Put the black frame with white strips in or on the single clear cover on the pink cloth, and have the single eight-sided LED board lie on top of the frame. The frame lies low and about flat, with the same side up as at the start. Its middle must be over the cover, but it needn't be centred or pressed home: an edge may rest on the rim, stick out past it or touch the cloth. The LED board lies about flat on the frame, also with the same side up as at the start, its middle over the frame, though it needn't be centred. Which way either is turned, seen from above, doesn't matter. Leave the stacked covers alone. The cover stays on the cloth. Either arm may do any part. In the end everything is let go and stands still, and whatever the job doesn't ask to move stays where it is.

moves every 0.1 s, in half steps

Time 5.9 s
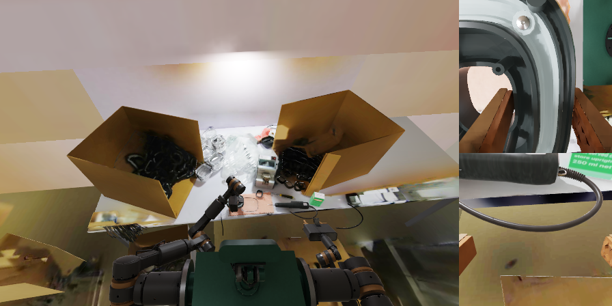C548 R619787374499561579600500502072e632776247 L508784395509600499499500400029e461745338

L531498498
L507498500
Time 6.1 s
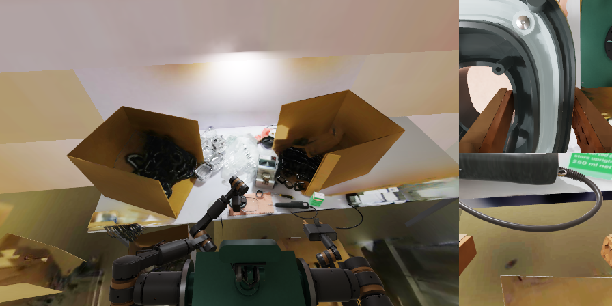C548 R619787374499561579600500502072e632776247 L511783395509600499499500400029e463743338

hold
hold
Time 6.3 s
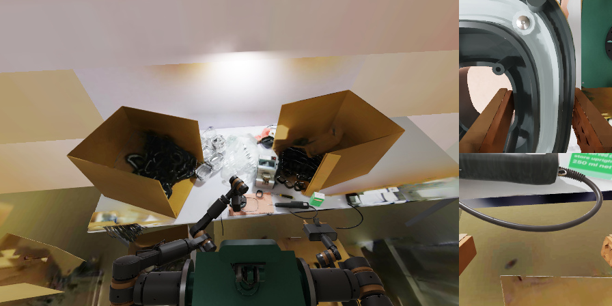C548 R619787374499561579600500502072e632776247 L511783395509600500499500400029e463743338

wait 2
L524502498500502500500
L548500496
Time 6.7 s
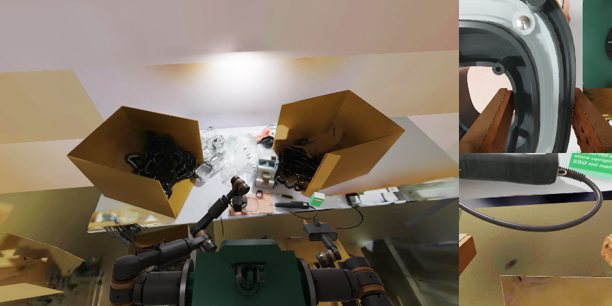C548 R619787374499561579600500502072e632776247 L512784395509600500499500400029e463742338

L568500496
L580502497
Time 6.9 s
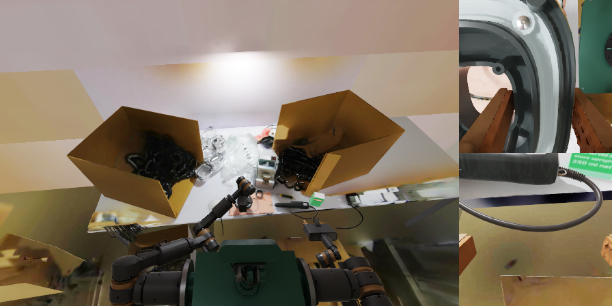C548 R619787374499561579600500502072e632776247 L522784394509600500499500400029e468737338

L560510497
L538518499
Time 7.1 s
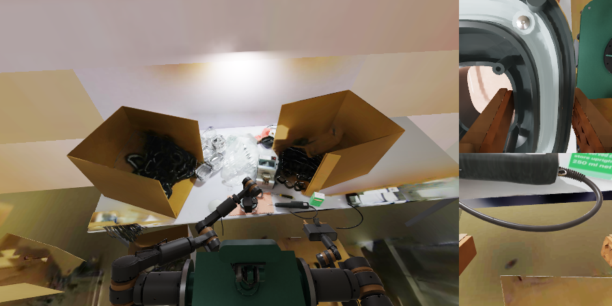C548 R619787374499561579600500502072e632776247 L528786394509600500498500400029e471733338

L518524499
L504524498
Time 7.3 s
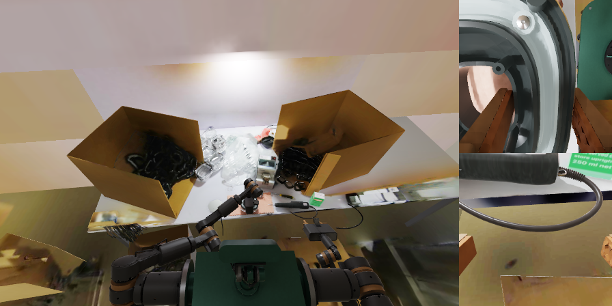C548 R619787374499561579600500502072e632776247 L530788394509600500498500400029e471732339

L500518500e487506508
L500514500e487506510
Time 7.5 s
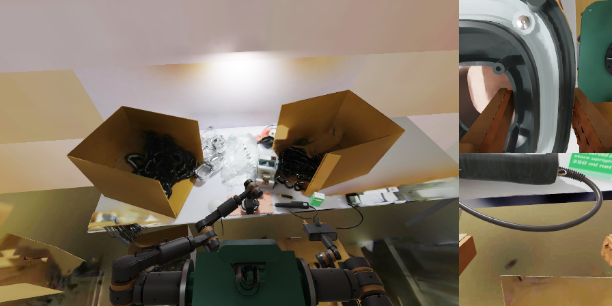C548 R619787374499561579600500502072e632776247 L530790394510600500498500400029e470732339

L496510502500500500514
L497506500500500500514
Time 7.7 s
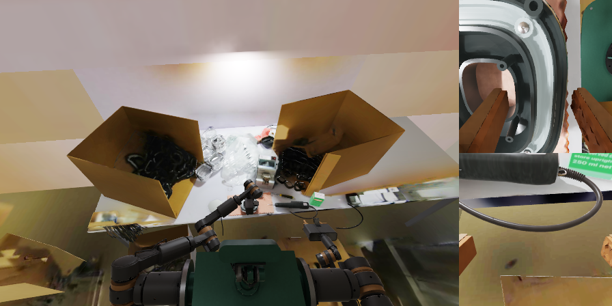C548 R619787374499561579600500502072e632776247 L530791394509600500498500400039e470732340

L500504500500500500507
hold
